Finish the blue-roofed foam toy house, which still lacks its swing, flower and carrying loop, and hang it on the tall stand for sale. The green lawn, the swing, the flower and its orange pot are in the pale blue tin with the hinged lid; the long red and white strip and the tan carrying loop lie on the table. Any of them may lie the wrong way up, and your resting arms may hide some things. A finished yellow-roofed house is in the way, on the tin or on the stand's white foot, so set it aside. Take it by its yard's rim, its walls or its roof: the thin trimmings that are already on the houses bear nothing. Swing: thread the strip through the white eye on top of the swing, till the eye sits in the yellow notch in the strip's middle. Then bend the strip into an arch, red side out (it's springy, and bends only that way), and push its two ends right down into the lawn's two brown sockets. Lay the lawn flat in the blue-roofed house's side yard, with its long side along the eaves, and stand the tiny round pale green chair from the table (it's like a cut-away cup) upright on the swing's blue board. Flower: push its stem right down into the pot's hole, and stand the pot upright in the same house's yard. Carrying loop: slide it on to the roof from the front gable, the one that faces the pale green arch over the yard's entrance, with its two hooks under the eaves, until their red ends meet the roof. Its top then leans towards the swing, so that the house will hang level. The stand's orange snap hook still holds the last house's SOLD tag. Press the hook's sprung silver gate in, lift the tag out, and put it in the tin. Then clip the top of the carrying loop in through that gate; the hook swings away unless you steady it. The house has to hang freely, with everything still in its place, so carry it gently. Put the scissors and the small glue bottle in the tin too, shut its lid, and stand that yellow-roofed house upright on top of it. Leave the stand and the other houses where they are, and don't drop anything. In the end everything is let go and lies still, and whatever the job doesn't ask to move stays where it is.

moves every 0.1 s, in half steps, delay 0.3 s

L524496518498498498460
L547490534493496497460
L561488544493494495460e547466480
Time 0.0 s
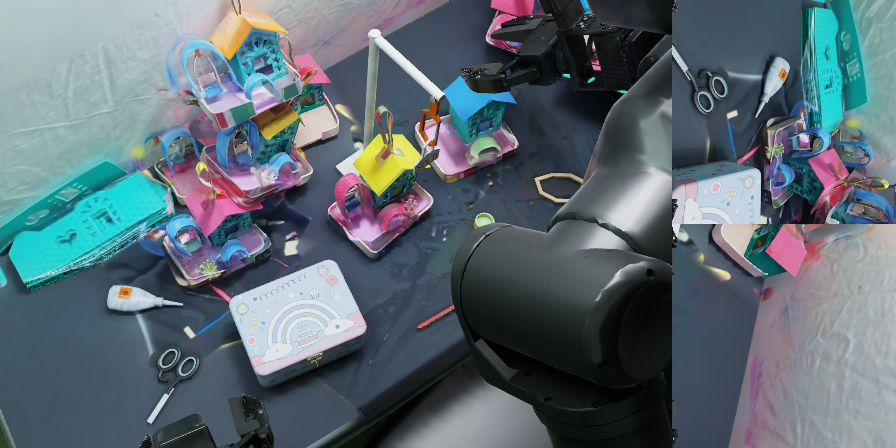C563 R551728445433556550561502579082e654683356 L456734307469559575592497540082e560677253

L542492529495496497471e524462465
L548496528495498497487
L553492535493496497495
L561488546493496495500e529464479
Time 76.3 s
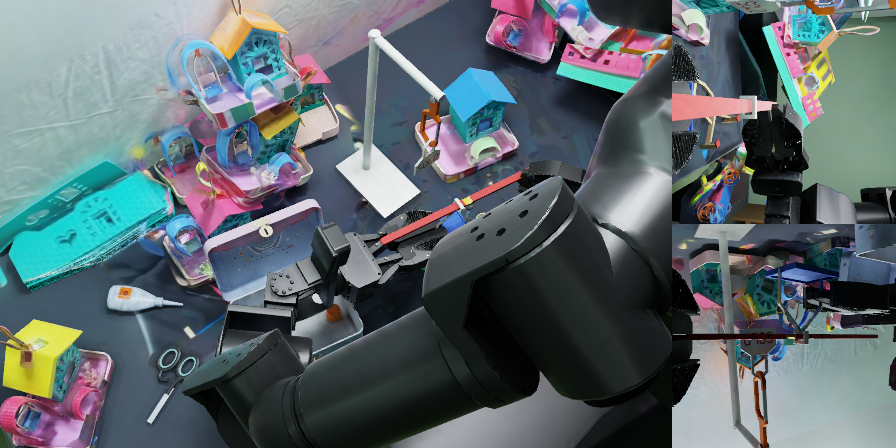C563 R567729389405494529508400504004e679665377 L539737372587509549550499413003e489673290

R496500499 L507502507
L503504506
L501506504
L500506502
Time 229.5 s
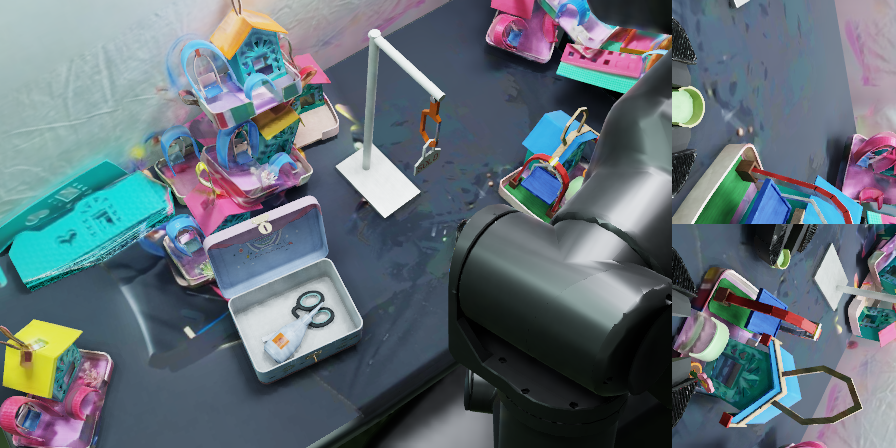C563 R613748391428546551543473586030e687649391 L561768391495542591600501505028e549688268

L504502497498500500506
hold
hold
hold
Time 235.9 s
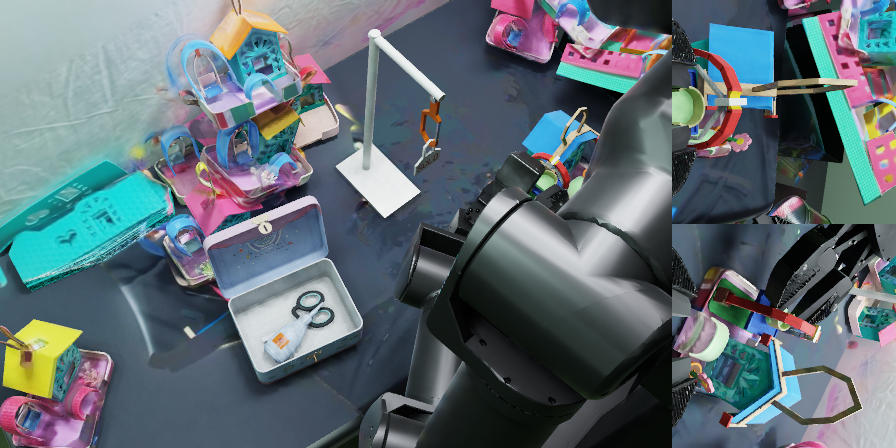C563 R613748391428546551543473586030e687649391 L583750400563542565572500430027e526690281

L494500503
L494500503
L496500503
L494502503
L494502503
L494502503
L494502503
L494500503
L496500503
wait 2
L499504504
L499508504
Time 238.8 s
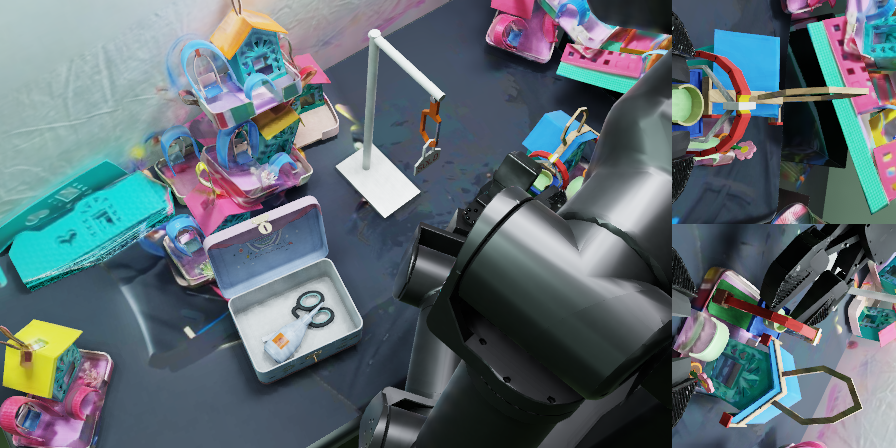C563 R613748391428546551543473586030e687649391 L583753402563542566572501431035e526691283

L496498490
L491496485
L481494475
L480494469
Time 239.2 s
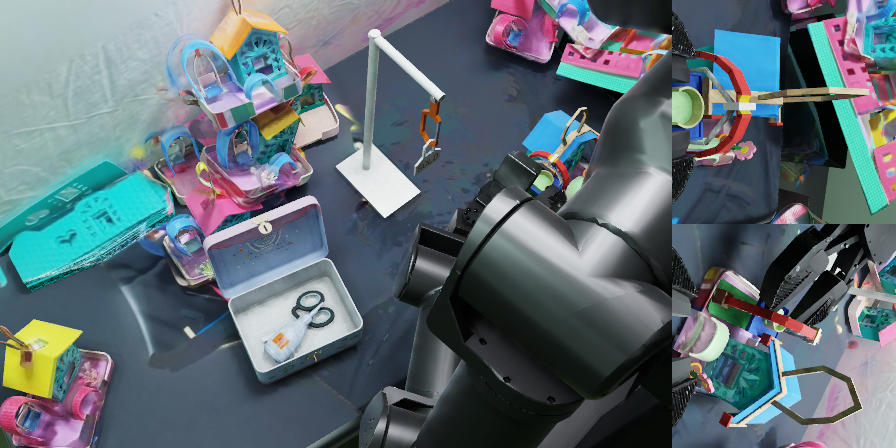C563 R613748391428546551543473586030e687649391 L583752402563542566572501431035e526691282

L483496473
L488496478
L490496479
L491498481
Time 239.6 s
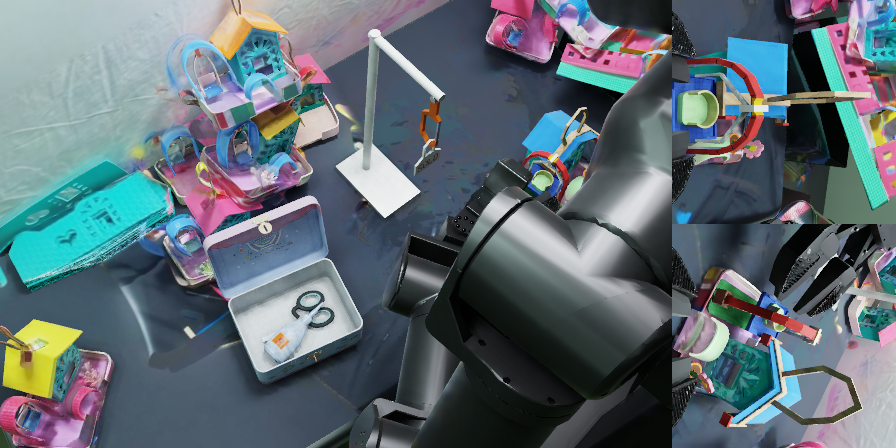C563 R613748391428546551543473586030e687649391 L579752398562542566572501431035e523690279

L493496485
L496496487
L496496487
L496498487
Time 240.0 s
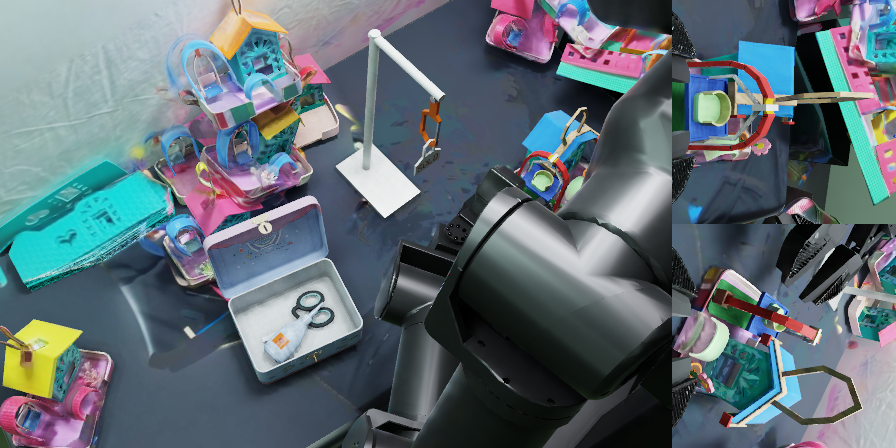C563 R613748391428546551543473586030e687649391 L576751395562542566572501431035e522688276

L496496487
L498498488
L501498492
L503498493
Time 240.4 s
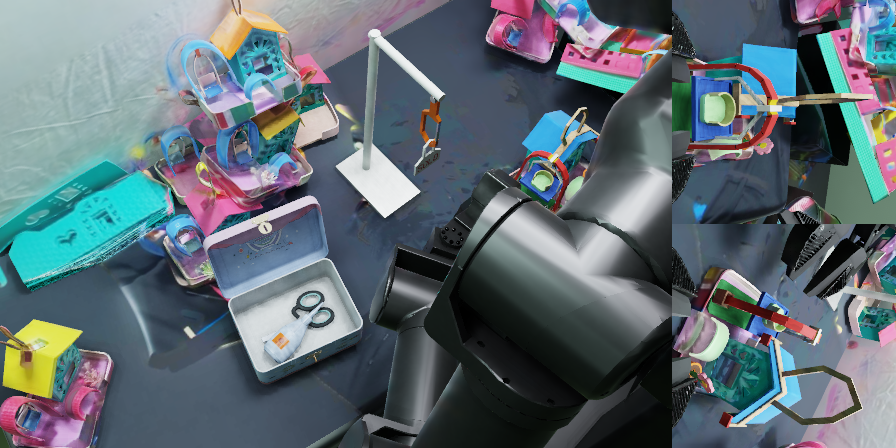C563 R613748391428546551543473586030e687649391 L575751394562542566572501431035e521688275

L503498493
L503500493
L503500495
L503500495
L503500493
L503500493
L503500495
L503500495
L503500495
L503500495
L503500495
L501500496
hold
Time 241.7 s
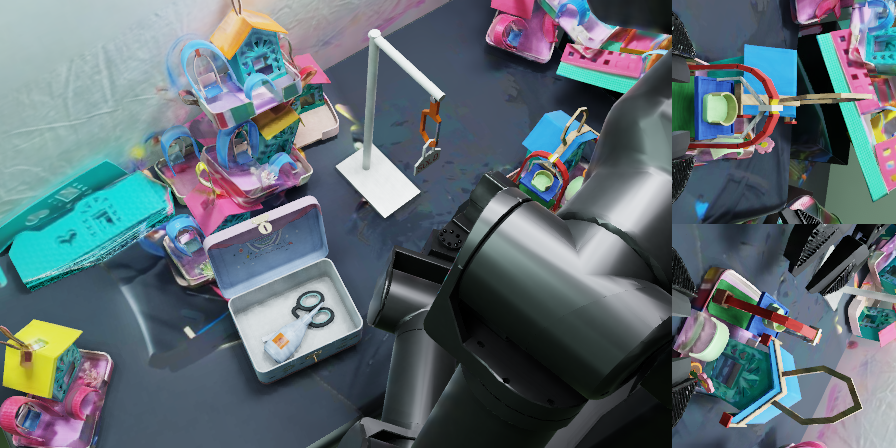C563 R613748391428546551543473586030e687649391 L574750393563542566572501431035e520687274

hold
hold
R477480498496492499530 L481488487
R455460496494484499530 L459476475
R442444496494480501524 L446472469
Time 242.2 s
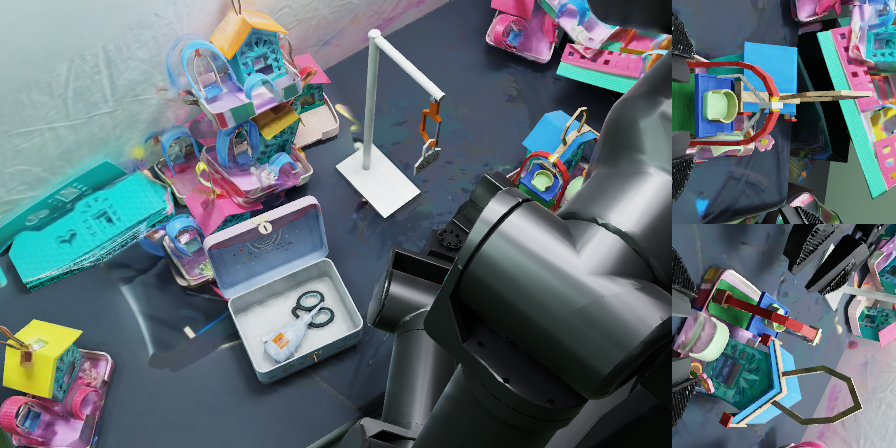C563 R613748391428546551543473586030e687648392 L574750392563542565572500430035e520687273

R460462495496486501511 L464482480
R460462495496486501500 L466480482
R454456494494482499500 L459474475500502502500
R443446498494480501500 L446472469
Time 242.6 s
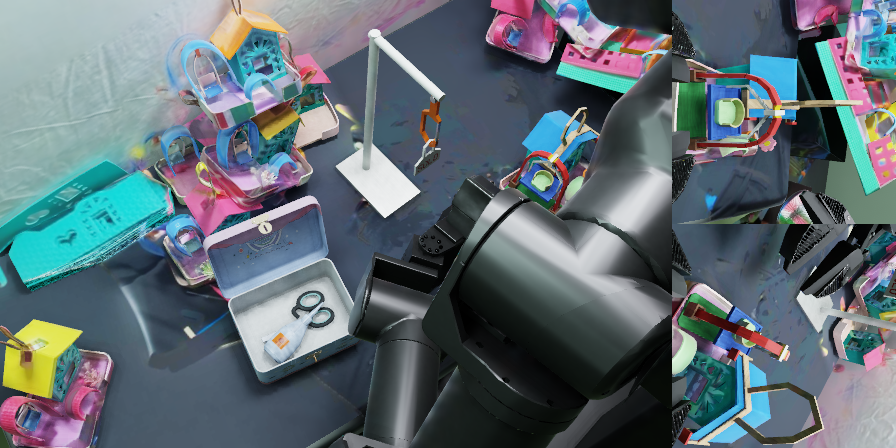C563 R605741390423548541532475591059e686642403 L566746388563542565572500430035e515683268

R461462497496488501500 L466480480
R460462495496486501500 L466480482e490484477
R454456494494482499500 L461472474e487478472
R442446496494480501500 L446470471
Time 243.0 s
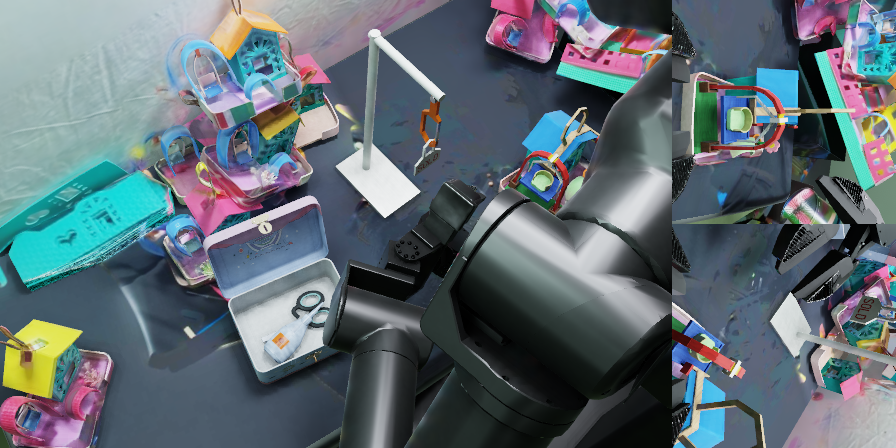C563 R597733389419550530522478595060e684636412 L559742383563543565571501430035e511679263

R459462497496486501500 L466480480
R459462497496486501500 L466480480
R453454496496482501500 L459472475498502500500
R440442496494478503500 L446470471
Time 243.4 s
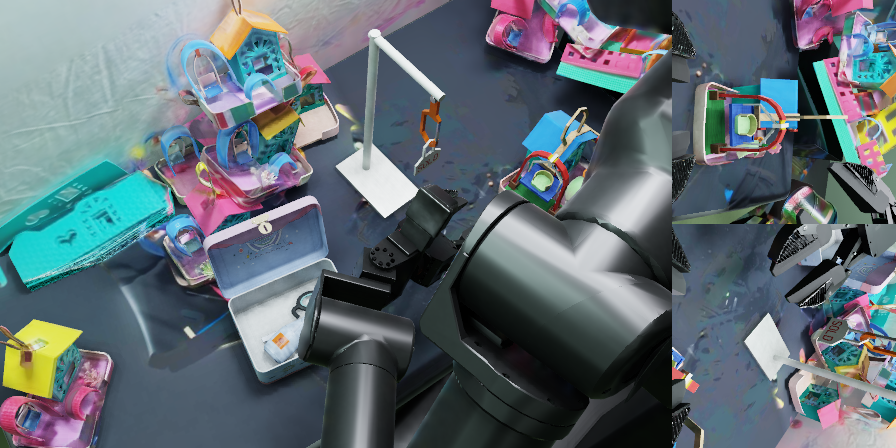C563 R589725388417552519511482598060e678630422 L551737378563543565571501430035e507675258

R461462497496486501500 L464480482
R456466504496484501500 L466482492
R448464505494478499500 L459474497500504502500
R439454509496478503500 L451472500
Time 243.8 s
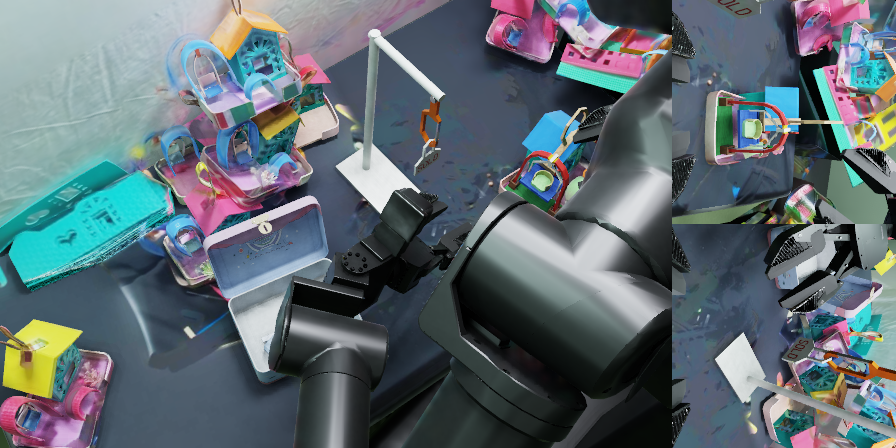C563 R580717387415553507498485599060e670623432 L543732374564544564571500429035e502669255

R437462513496478503500 L454474524499504504500
R432470520494474501500 L459478542497506505500
R435472526494474503500 L460476550499506504500e493526542
R438476531496476503500 L461478554497506505500e495530550
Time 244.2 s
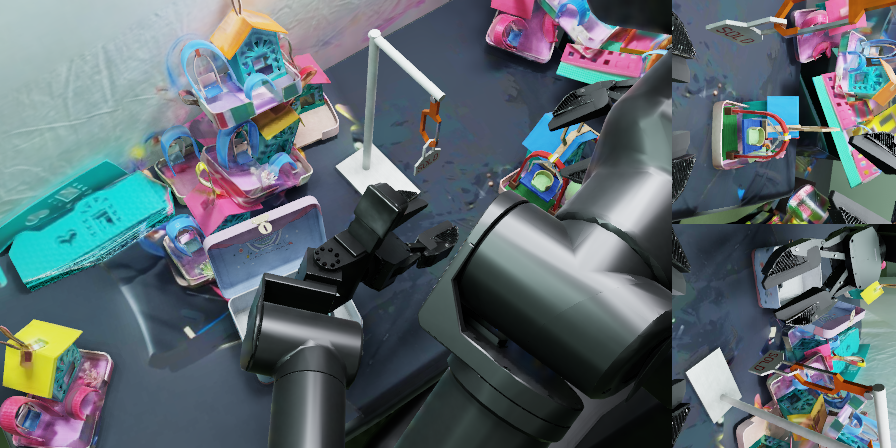C563 R571711388416554492484490598060e661615439 L535728373565545562569500428035e499666255

R439482533496476503500 L460480562497506507500
R439480533496476503500 L458478564499506506500
R435480536496476503500e474496513 L478488538
R437484533496474501500 L493496516
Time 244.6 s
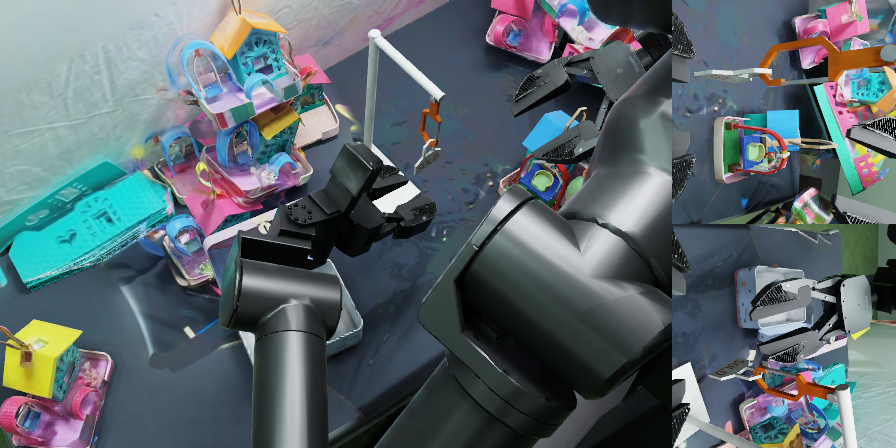C563 R560707392420554474467496594060e654608442 L528724382566548557565499424035e497670263

R444486530496478501500
R465490518498488502500
R472494515500490502500
R474494513498488500500
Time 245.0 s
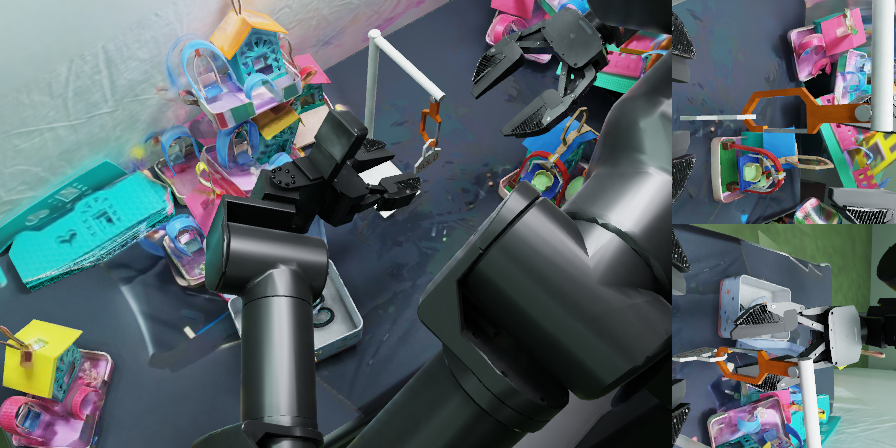C563 R548704397426552458450500587060e649607444 L524722388566550556564501423035e495673270

R470492515498488500500
R478496512498492500500
R481496509498494500500
R485496509498494500500
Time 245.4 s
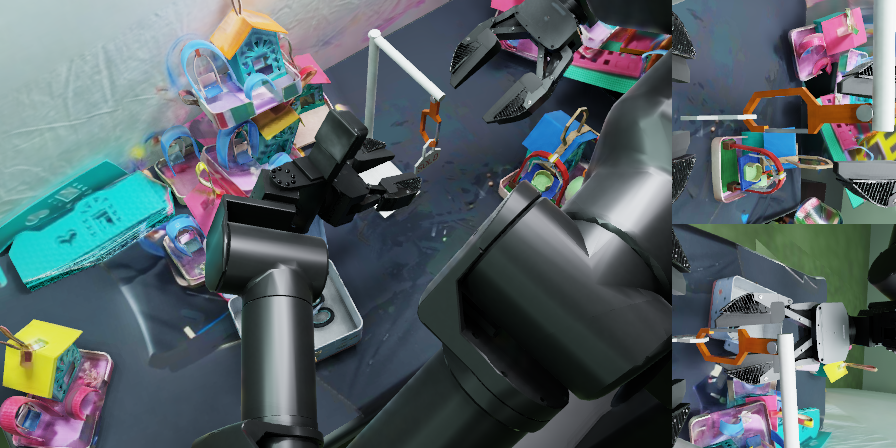C563 R542702400430551450443501582060e643606447 L524722388566550556564501423035e495673270

R487496506
R489498506500496500500
R490498504
R489498506498496500500
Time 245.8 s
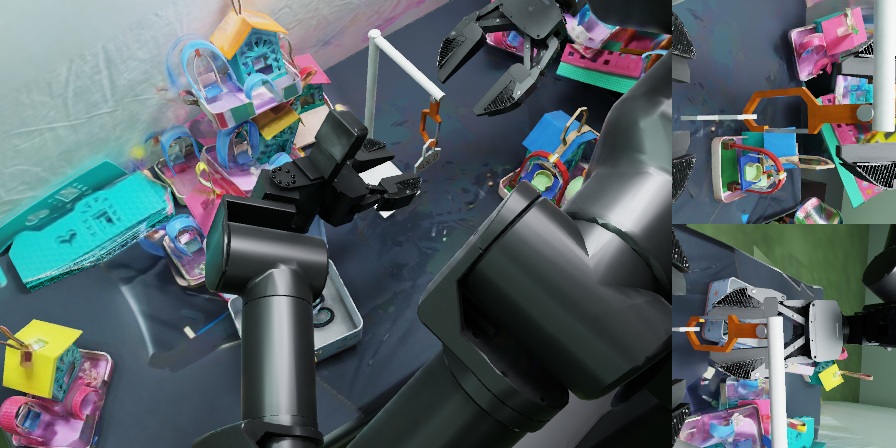C563 R539702401432550446439502579060e638606448 L524722388566550556564501423035e495673270

R491498506
R493498505
hold
hold
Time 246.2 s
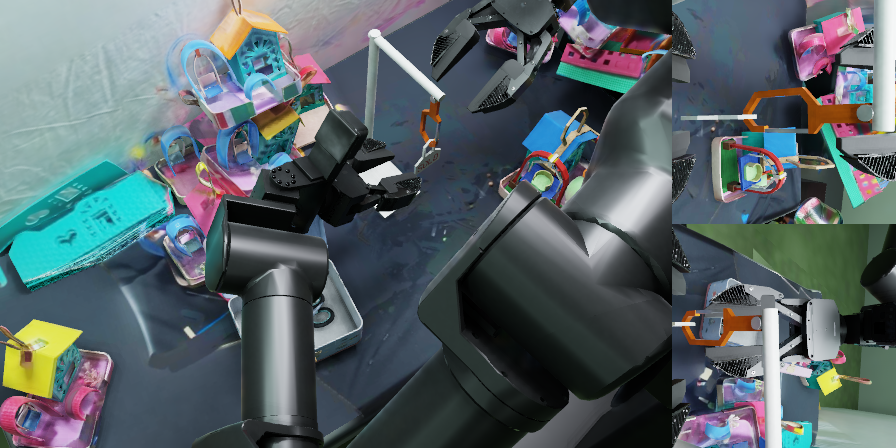C563 R537701402434550444437503578060e636606448 L524722388566550556564501423035e495673270

hold
R492504489 L508506501498500498500
R486508478 L516514501497500496500
R485510472498500498500 L521516502497500496500
R488508476 L519514503495500497500
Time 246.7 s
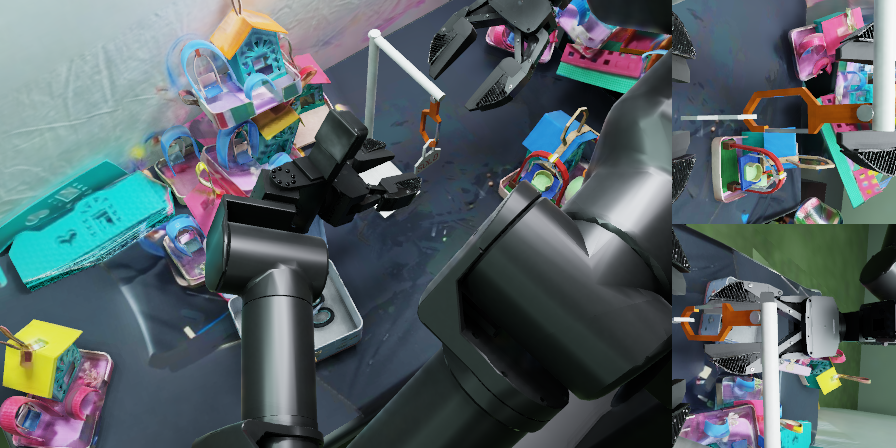C563 R536701402434550444437503578060e634606449 L524722388567550555564500423035e495673270

R491506483 L513508504
R492506487 L509506506
R492508489 L507506507
R494508491 L507506507
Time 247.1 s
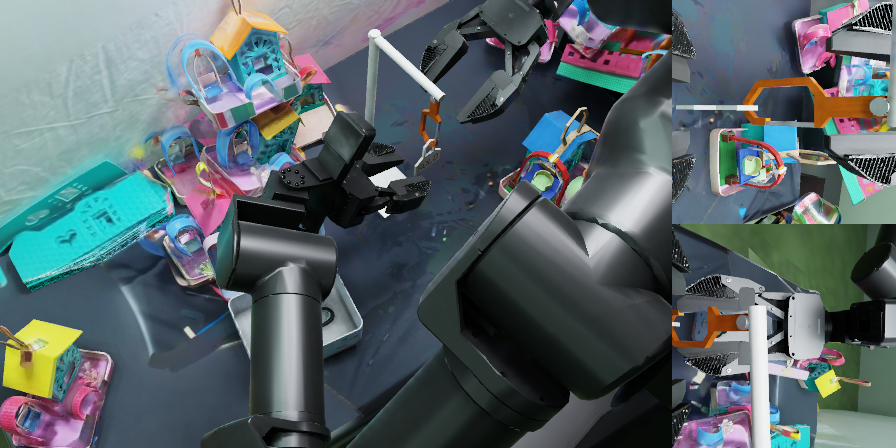C563 R533703398434550444437504578060e629607450 L528725389568550554564496423035e496674272

R495506495 L503506508
R495506497 L502506510
R493506497 L502504510
R493506495 L504504510
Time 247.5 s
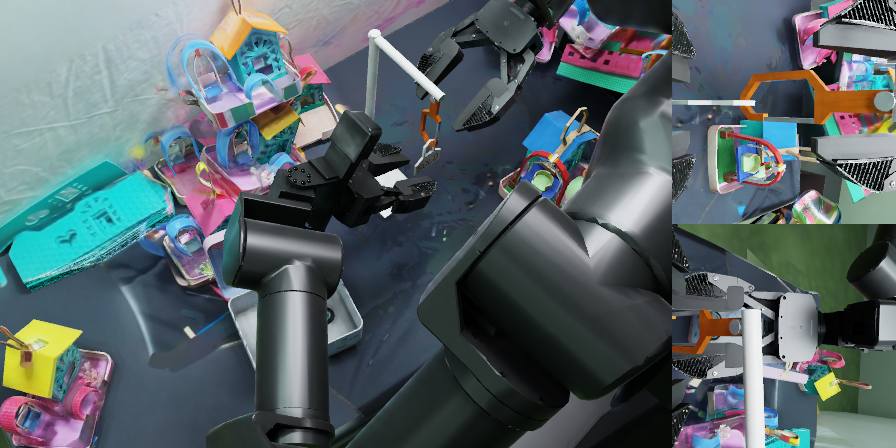C563 R532704396434550444437504577060e627608450 L530726389569550553563496422035e497675273

R493504497 L502504510
R496502499 L499502508
L497500507
R498500500500500500494 L495500505500498500494
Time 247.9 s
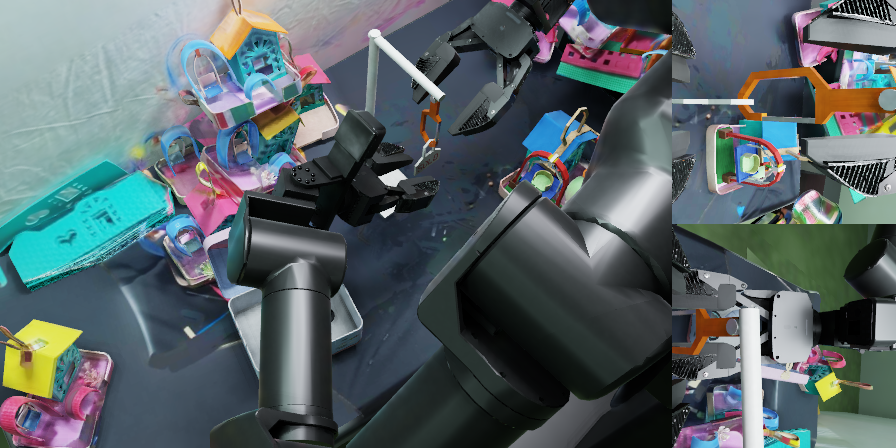C563 R531705395434550444437504577060e625609450 L531727390569550553563496422035e497676273

R500500502500500500494 L495500505502498500494
R500500502500500500487 L497500505502498500487
R500500502500500500487 L499500504500498500487
R500500502500500500487 L499500504500498500487
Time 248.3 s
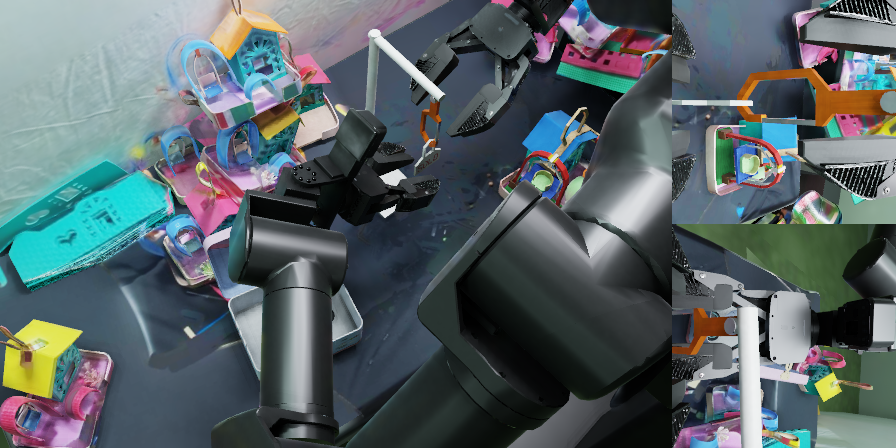C563 R531705395434550444437504577058e625609450 L531727390569550553563496422033e498676274

R500500502500500500487 L499498504502498500487
R498500502500500500487 L498498502502498502488
R498500502500500500487 L498498502500498502490
R500500500500500500487 L497498505500498502492
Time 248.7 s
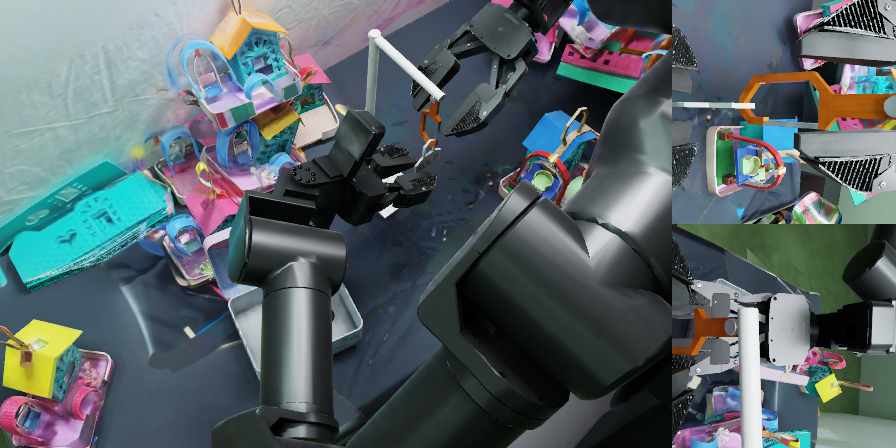C563 R531705395434550443437504577044e625609450 L531727391569550553563495423019e498676274

R500500500500500500487 L497498505502498500494
R500500500500500500487 L497500505502498500495
R498500500500502500487 L497500505
R498500500500502500487 L499500504
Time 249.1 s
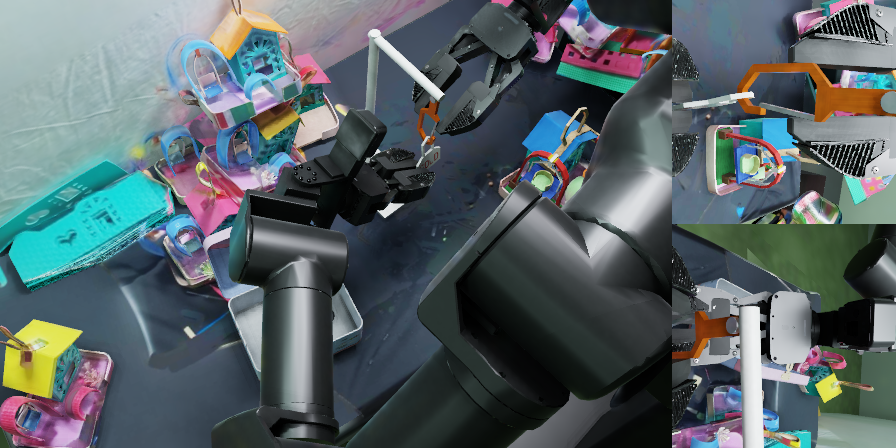C563 R531705395435550443436504577030e625609450 L531727390569550553563495422005e498676274

R500500500500500500487
R500500500500500500494 L498498502
R498500500500500500494 L498498502500498502504
R498500500500500500494 L498500502
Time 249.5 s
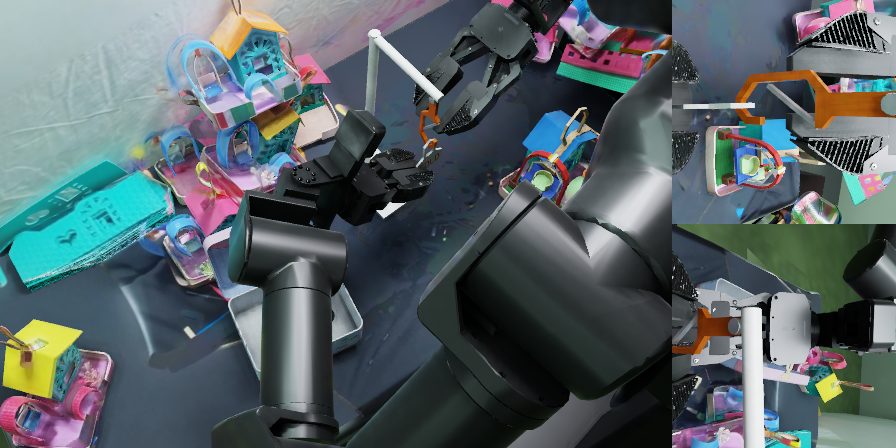C563 R531705395434550443437504577024e625609450 L531727391569550553563495423003e498676274

R498500502500500500504 L497500505
L497500505
L497500505
L497500505
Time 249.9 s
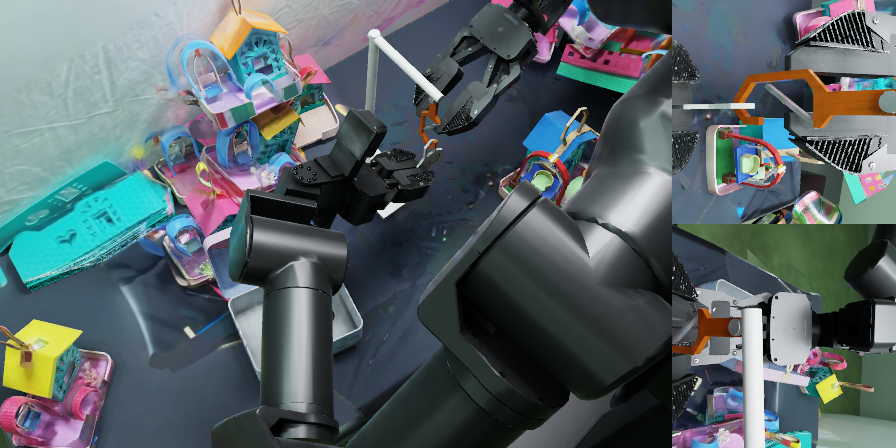C563 R531705395435550443436505577024e625609450 L532727390569550553563495422003e498676274

L497500505
L498500502
hold
hold
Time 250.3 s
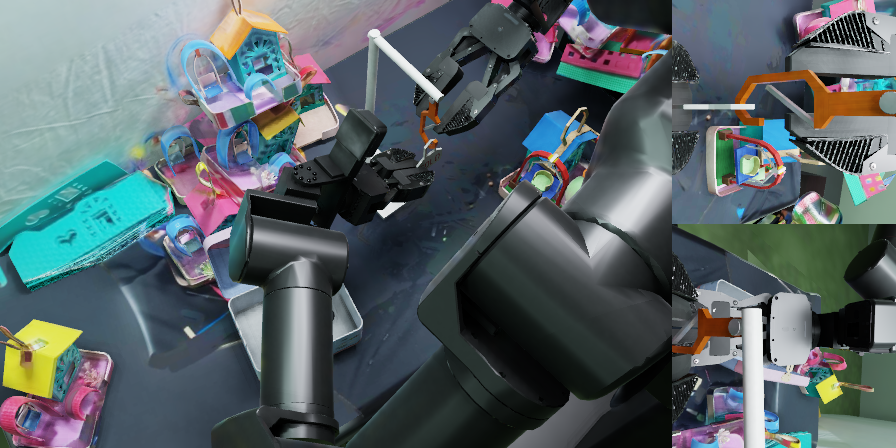C563 R531705395435550443436505577024e625609450 L531727391568550553563496423003e498676274

hold
L502496498495500495500
L503494495488500488500
L505492493488502488500
L503490493488502488500
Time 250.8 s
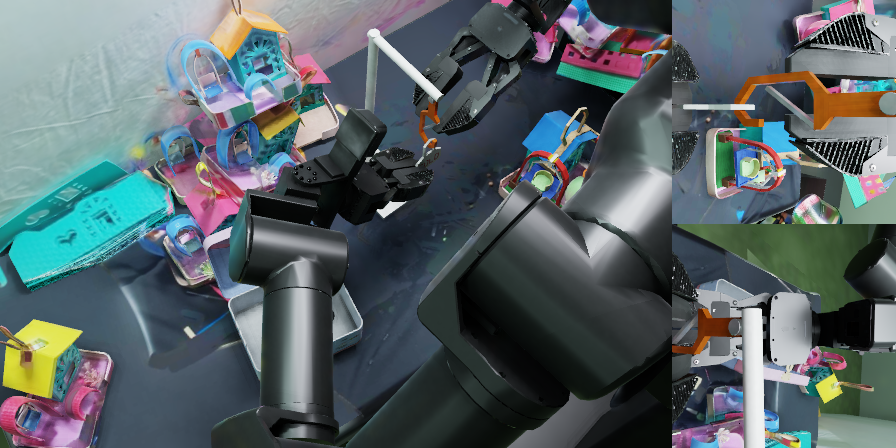C563 R531705395435550443436505577024e625609450 L531727391568550553564495423003e497676274

L503490491486502488500
L503490493486502488500
L505490495486502488500
L505490493485500486500
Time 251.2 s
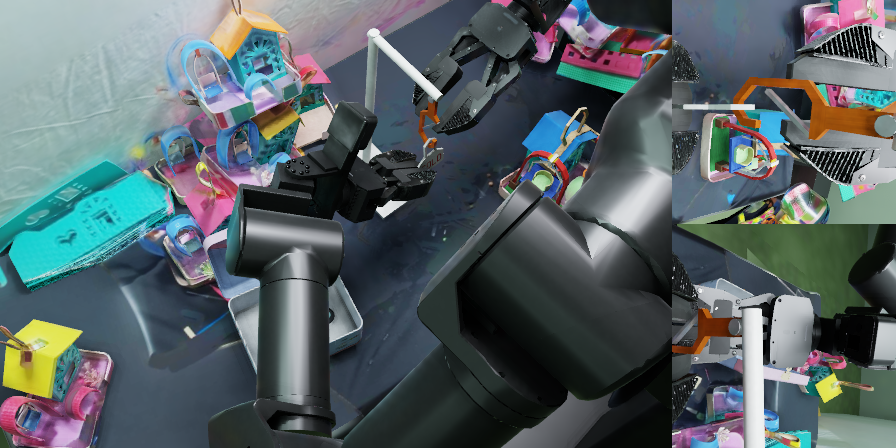C563 R531705395435550443436505577024e625609450 L532726390572549549563483424003e497676276

L505490493488502488500
L503490493488502488500
L505488493486502488500
L505490493486502488500
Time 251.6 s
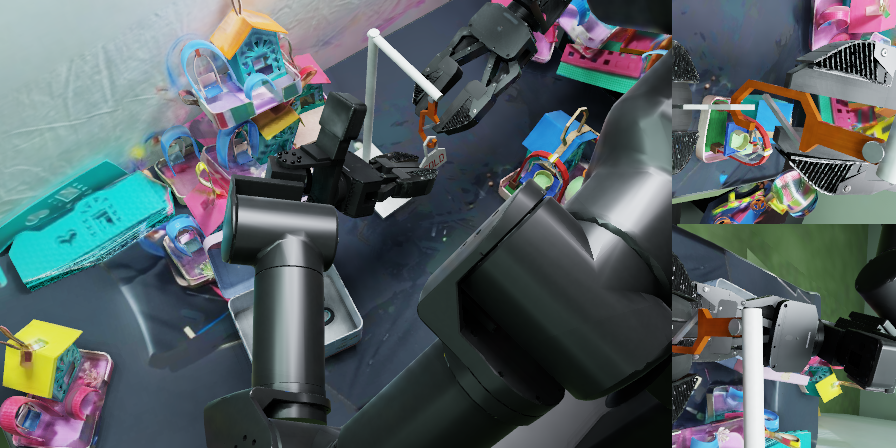C563 R531705395435550443436505577024e625609450 L533725388576548544561471427003e496676279

L505488493490502490500
L505488493492502491500
L503488495495502493500
L502486498
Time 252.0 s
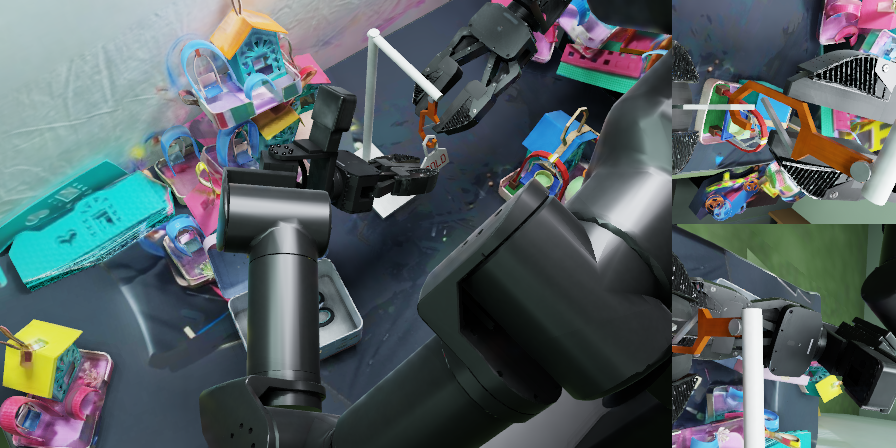C563 R531705395435550443436505577024e625609450 L533724387579547540559460430003e495676281

L503486495
L503486495
L503490493
L505492493
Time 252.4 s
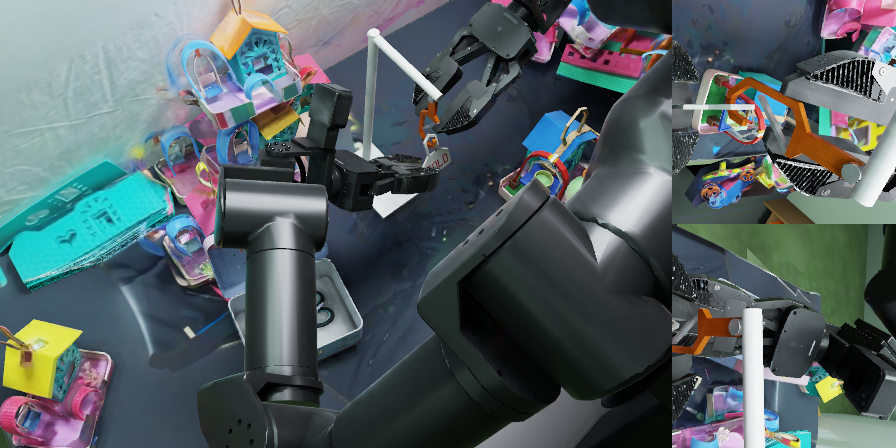C563 R531705395435550443436505577024e625609450 L534722387581545538557456431003e494676282

L506492491
L506494491
L505498491
L505498493
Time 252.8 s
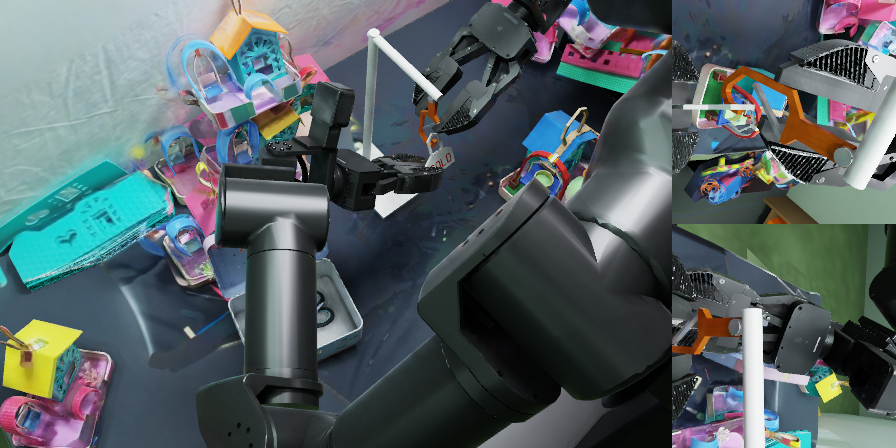C563 R531705395435550443436505577024e625609450 L535721386581545537557455431003e494676281

L503498495
L503498495
L505498493
L505498491
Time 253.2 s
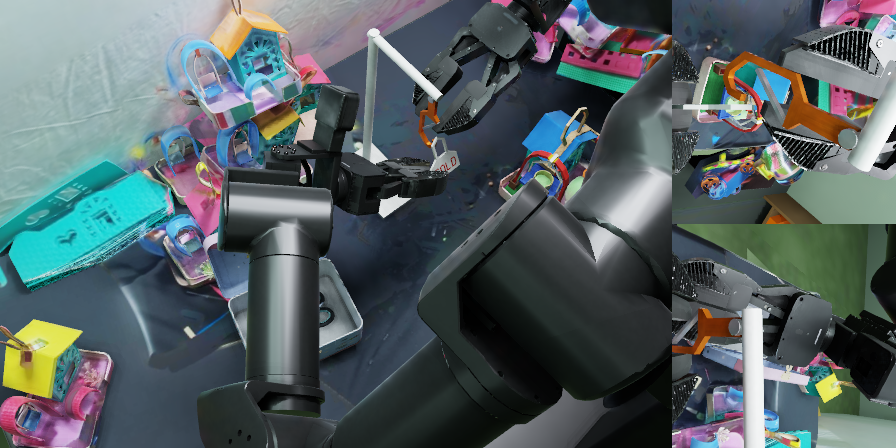C563 R531705395435550443436505577024e625609450 L536720384581545537556455431003e494676279

L503498493
hold
hold
hold
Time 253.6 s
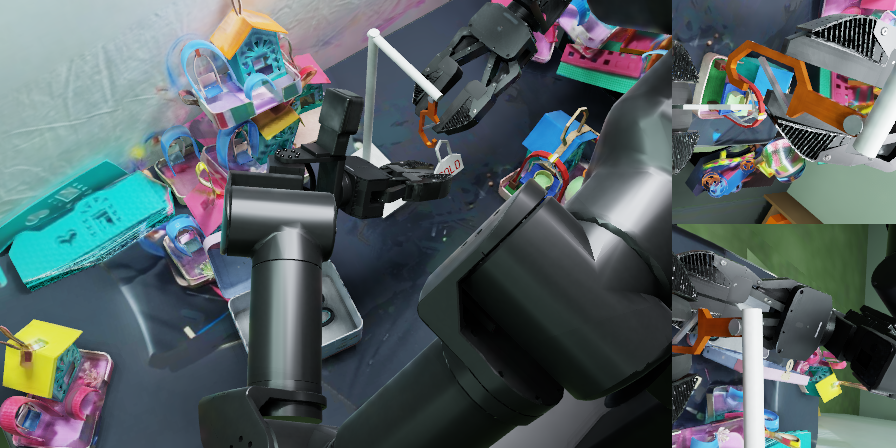C563 R531705395435550443436505577024e625609450 L537720382581545537556455431003e495675278

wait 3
L513504480498498500500
L525506459
L500510445489492504500
L466512445483484505500
L466508467489488504500
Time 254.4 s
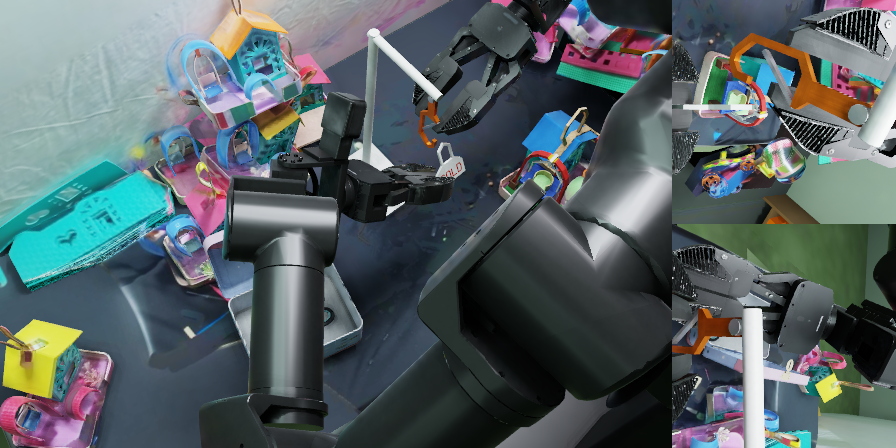C563 R531705395435550443436505577024e625609450 L539720380581545538557455431003e495675275

L464508470489488504500
L453508466483484507500
L449510464483484507500
L451510466485486507500
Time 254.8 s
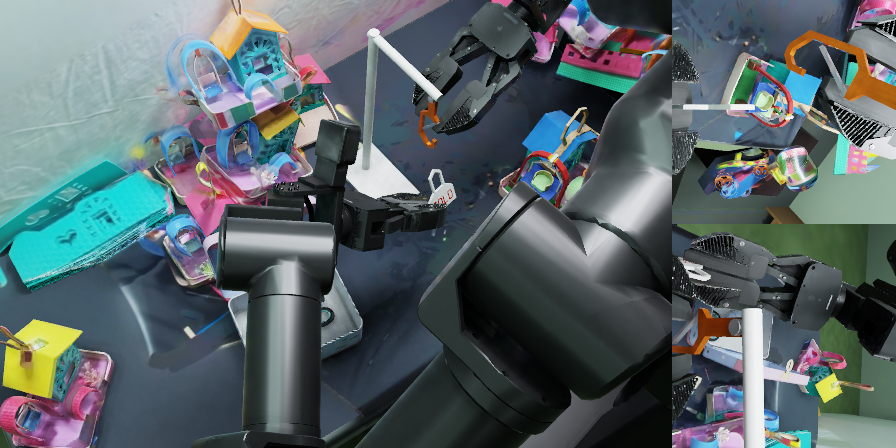C563 R531705395435550443436505577024e625609450 L534722371576551540564451442003e495670266

L447516463483482507500
L449516466483484507500e504490479
L451524466485486505500e507496484
L451530466485484505500
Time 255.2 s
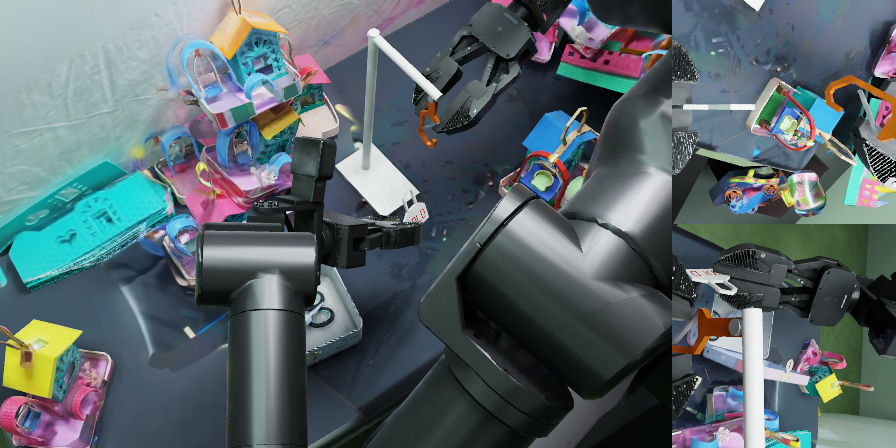C563 R531705395435550443436505577024e625609450 L525725364569559542572448455003e494666261

L455532465484484503500
L454534468485484505500
L451540466483484505500
L454538468485486505500
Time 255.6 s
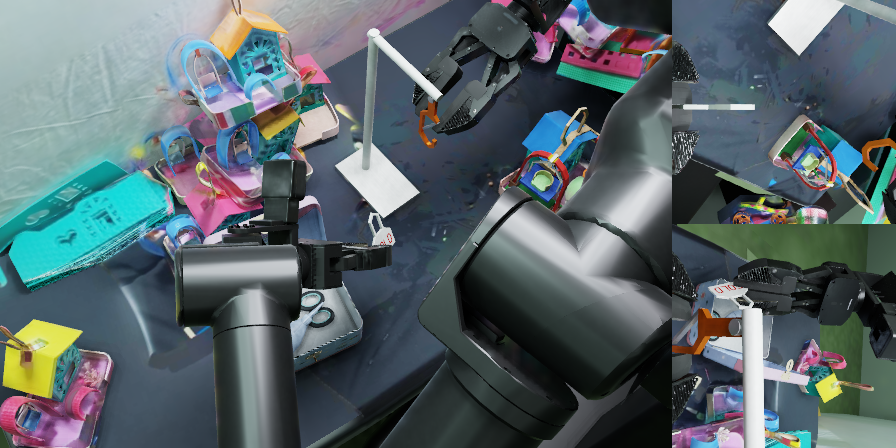C563 R531705395435550443436505577024e625609450 L513730357561568542579447471003e494664258

L472524479490492504500
L475520482492492503500
L475522482492492503500
L475522482492492503500
